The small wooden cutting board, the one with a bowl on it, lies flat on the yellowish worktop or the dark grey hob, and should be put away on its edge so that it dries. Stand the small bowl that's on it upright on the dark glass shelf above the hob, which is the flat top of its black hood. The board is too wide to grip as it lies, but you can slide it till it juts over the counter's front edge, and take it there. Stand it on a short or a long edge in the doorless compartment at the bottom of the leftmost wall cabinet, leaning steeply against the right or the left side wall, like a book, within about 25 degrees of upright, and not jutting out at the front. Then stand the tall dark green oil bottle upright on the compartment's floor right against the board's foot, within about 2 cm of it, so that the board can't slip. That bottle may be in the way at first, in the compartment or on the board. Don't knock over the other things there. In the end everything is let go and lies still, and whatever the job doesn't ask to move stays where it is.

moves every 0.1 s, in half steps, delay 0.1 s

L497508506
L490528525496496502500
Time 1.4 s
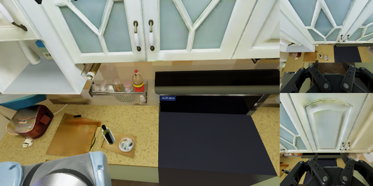C549 R638523333507555583600500492087 L448525348503589546600501492088

L480562550491494507500
L471604581483488514500
L463650606477484518500
L460698622474482524500
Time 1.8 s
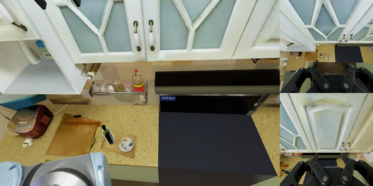C549 R638523333507555583600500492087 L446531354499590543600504494088

L461742626473478530500
L472700595478484526500
L477726584479482532500
L482752570477482536500
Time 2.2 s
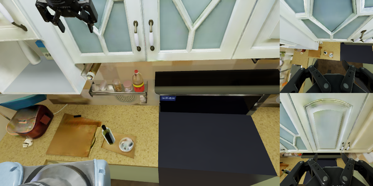C549 R638523333507555583600500492087 L441556368486594532599514501088

L486704549482486530500
L489734535483486536500
L491752515486486541500
L494702505489490535500
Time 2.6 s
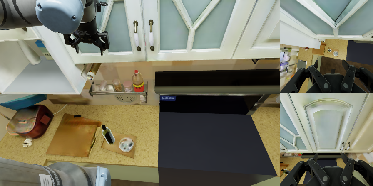C549 R638523333507555583600500492087 L439583375472593523596528506088

L493720485489490541500
L493722462492492545500
L489730443494492549500
L486722425496494551500
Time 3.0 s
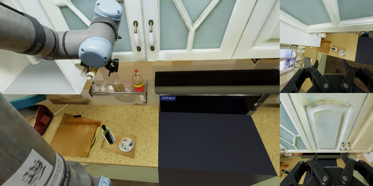C549 R638523333507555583600500492087 L438610375455588517589544508088

L482698413498496548500
L482664413502500544500
L483626421503500536500
L487588439502502526500
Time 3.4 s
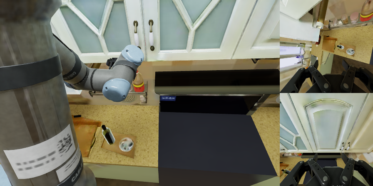C549 R638523333507555583600500492087 L436635365438577515579561509088

L490554459502502518500
L494530476501502510500
L497516488
L499508494
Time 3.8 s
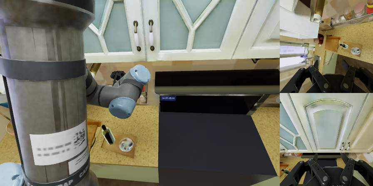C549 R638523333507555583600500492087 L435643360432571516573568509088

L500504498
hold
L498510504500498498500
L492540519497494492500
L482582542496488482500
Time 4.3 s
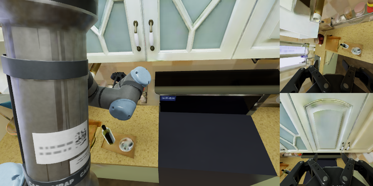C549 R638524333507555583600500492087 L435644359431571516573568509088

L466636569493480470500
L448690591492474458500
L427740607494470448500
L437698586496476456500
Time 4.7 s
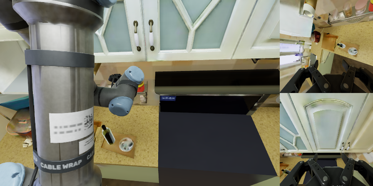C549 R638524333507555583600500492087 L431658366438578510579560513088

L423726587500474452500
L409748584505474447500
L425702565506478457500
L409728562510478453500
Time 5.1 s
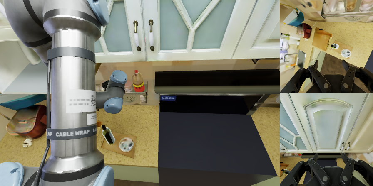C549 R638524333507555583600500492087 L422686377455589503587543522088

L400740551516478450500
L419692537515482461500
L414702527518482458500
L415698515521484460500
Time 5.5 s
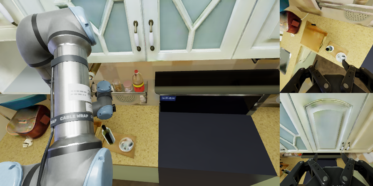C549 R638524333507555583600500492087 L411712384473596504592525532088

L416694507523484462500
L426674498523486468500
L443632495518488476500
L463588493513492485500
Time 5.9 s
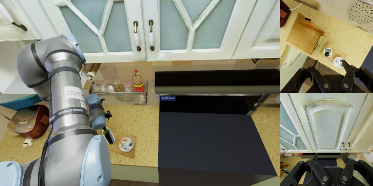C549 R638524333507555583600500492087 L402735385488599511592507539088

L480550496507496491500
L490526497504498496500
L496512498
L498506500
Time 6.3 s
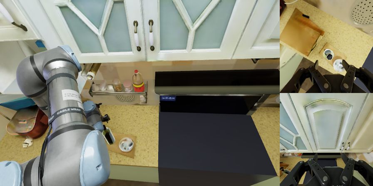C549 R638524333507555583600500492087 L398743385492599515591501542088

hold
hold
hold
L500514502502500500486
L500526502502500500486
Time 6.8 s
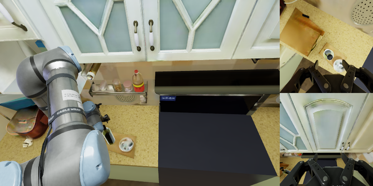C549 R638524333507555583600500492087 L398743385492599515591501542088

L498536504502500500486
L499542506
L499544506
L499546506500500500486
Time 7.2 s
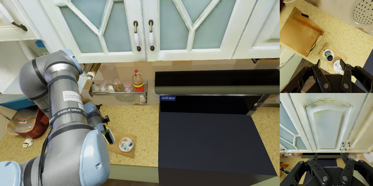C549 R638524333507555583600500492087 L398747385492598516591500542074

L501548506498500500486
L501548506498500500486
L501548506
L501546506
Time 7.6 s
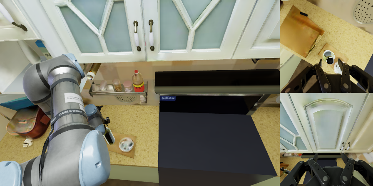C549 R638524333507555583600500492087 L398752386492598516591500542061

L501542506
L500536504
L500526502500500500460
L500516502500500500460
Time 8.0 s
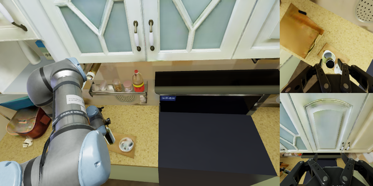C549 R638524333507555583600500492087 L398757387492598515591501542060

L500508500500500500460
hold
L500502500500500500460
L500500500500500500470
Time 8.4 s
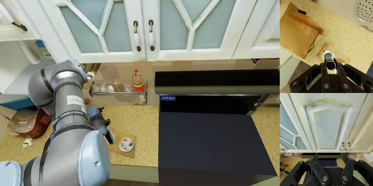C549 R638524333507555583600500492087 L397759387492598516591501542030

L502500500500500500471
L502500498500500500471
L502500498500500500471
hold
L502488498
L502476498
L500464500
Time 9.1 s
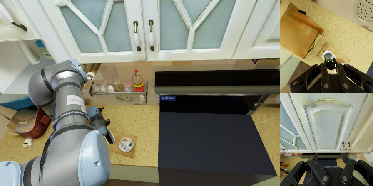C549 R638524333507555583600500492087 L398759387492598515591501542029

L498452504
L497450506
L499448506
L499448506
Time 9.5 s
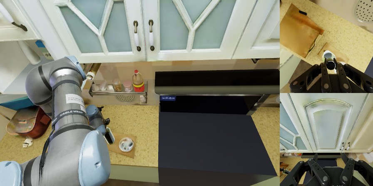C549 R638524333507555583600500492087 L398754386492599515591501542030

L499446506
L498446504
L498448504
L498460504
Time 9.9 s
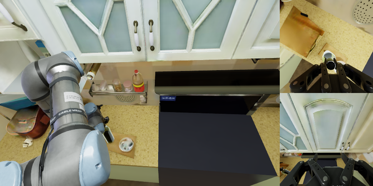C549 R638524333507555583600500492087 L398748386492599515591501542029

L498472504
L498482504
L499488506
L498492504
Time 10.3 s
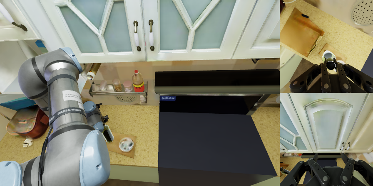C549 R638524333507555583600500492087 L398745386492599515591501542029

L498496504
hold
hold
hold
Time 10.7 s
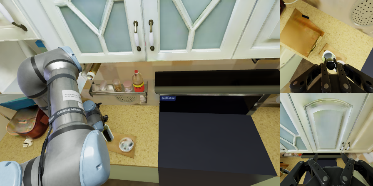C549 R638524333507555583600500492087 L398744387492598516591501542029

hold
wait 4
L502504498
hold
hold
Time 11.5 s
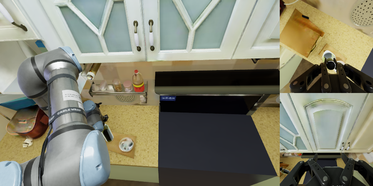C549 R638524333507555583600500492087 L397744387492598516591501542029

L517502511500502498490
L560508539500508498490
L627516579500516498490
L707522615500524500490
L683518599500520500490
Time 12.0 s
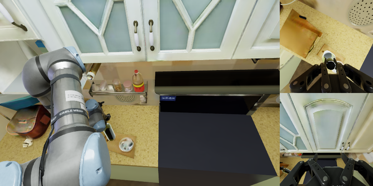C549 R638524333507555583600500492087 L404745392493598516592500539029

L740518608498526500490
L685512576498520500490
L738510580500524500490
L773506571500526500490
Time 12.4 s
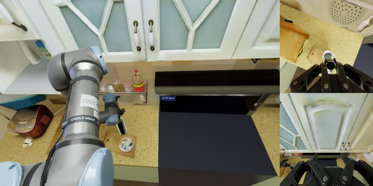C549 R638524333507555583600500492087 L429747404495599516595500530029

L727504553500520500490
L732500540500520500490
L687498524500516500490
L634498515500512500490
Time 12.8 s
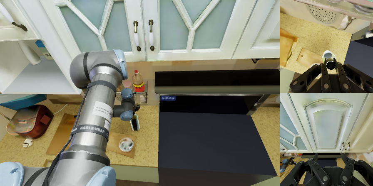C549 R638524333507555583600500492087 L458748412496599517598500521029

L585498507500508500490
L545498504
L520500502
L508500501
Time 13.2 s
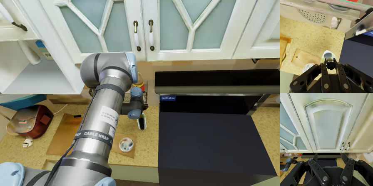C549 R638524333507555583600500492087 L471748413497599517599500517029

hold
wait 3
L500510500
L500522500
L500534500
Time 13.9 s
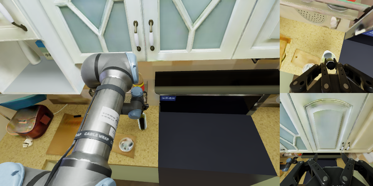C549 R638524333507555583600500492087 L472748413497599517599500517029

L500542500
L500546500
L500548500
L500550500
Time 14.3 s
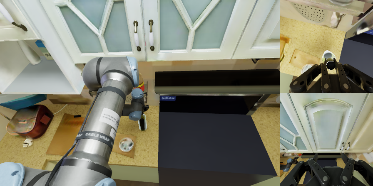C549 R638524333507555583600500492087 L472753413497599517599500517029

L500546500
L500538498
L500528498
L500522500
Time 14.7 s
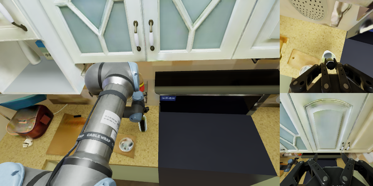C549 R638524333507555583600500492087 L472758413497599517599500517029

L500516500
L500512500
L500508500
L500504500500500500531
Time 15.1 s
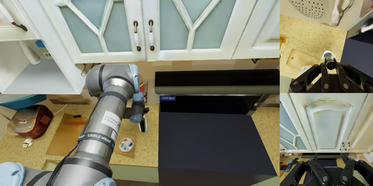C549 R638524333507555583600500492087 L472760413497599517599500517029

L500502500500500500531
L500500500500500500531
L500500500500500500531
L500500500500500500524
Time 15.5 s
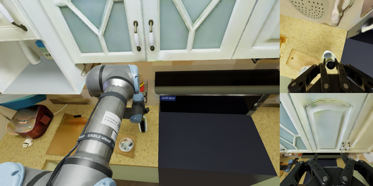C549 R638524333507555583600500492087 L472761413497599517599500517044

L500500498500500500509
L500488496
L501476494
L501464494
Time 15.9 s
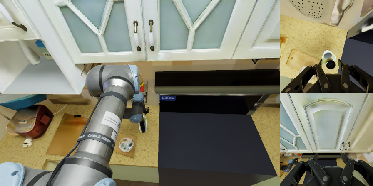C549 R638524333507555583600500492087 L472761413497599517599500517060

L502454496
L502460496
L502460496
L502458496
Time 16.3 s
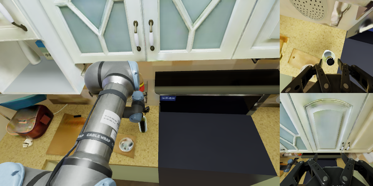C549 R638524333507555583600500492087 L472756412497599517599500517060

L501454494
L501452494
L502460496
L502472498
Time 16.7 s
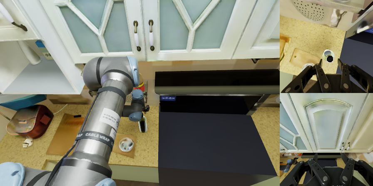C549 R638524333507555583600500492087 L472751411497599517599500517060

L500482500
L500490500
L500494500
L500496502
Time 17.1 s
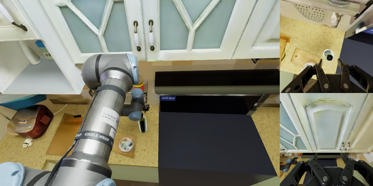C549 R638524333507555583600500492087 L472749411497599517599500517060

L500496502
L500496502
hold
L499506470499500508500
L495520398494502529500
L486526333492506547500
L480524317493506553500
L481520351494506543500
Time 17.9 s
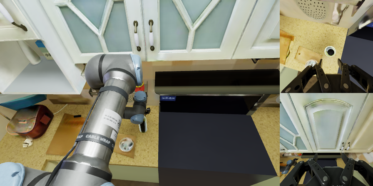C549 R638524333507555583600500492087 L472750401488598515598510516060

L483512401496504528500
L489506445497502516500
L494504472499502508500
L497504484
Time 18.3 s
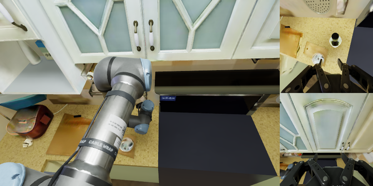C549 R638524333507555583600500492087 L470752387474596514596524514060

L497504492
L499504494
L500504496
L500502496
L500502496
L498502496
L498502496
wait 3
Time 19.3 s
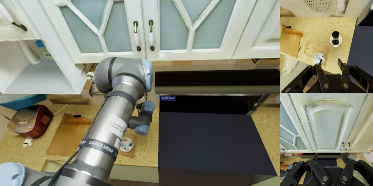C549 R638524333507555583600500492087 L469752386473595514596525513060

L498510500500498502500
L492534505506492505500
L485568509513484513500
L477604510522476520500
L469636509532468525500
L460660497541460531500
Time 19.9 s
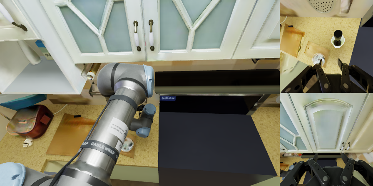C549 R638524333507555583600500492087 L468759387468593517594529520060

L452670482551456532500
L445668465557454533500
L439656445561456531500
L438636431563458527500
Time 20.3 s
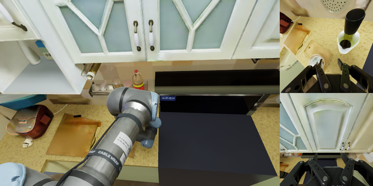C549 R638524333507555583600500492087 L462779386452584527584535542060

L439610423558464523500
L447584426552470518500
L459556439539478513500
L472534458527486508500
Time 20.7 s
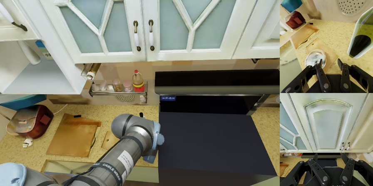C549 R638524333507555583600500492087 L455793378439570537572530562060

L484518473516492505500
L493510487508496503500
L497504494
hold
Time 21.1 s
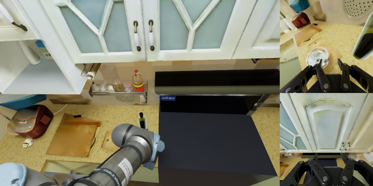C549 R638524333507555583600500492087 L452796374435565540569527568060

hold
hold
hold
L492508505500500500495
L485516509500500500495
